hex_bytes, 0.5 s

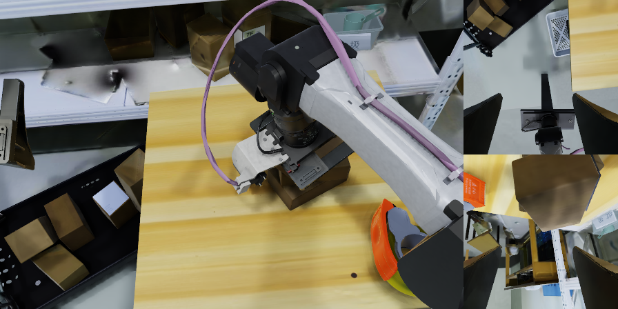R 121 504 394, 21 94 26, -52 -12 85, 87. L -336 391 292, 3 88 47, 100 -1 -5, 87. Camera 794, -5 81 59, 100 6 0

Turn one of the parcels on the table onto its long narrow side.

8EE87581C80F7D56A2000800800800800800800000
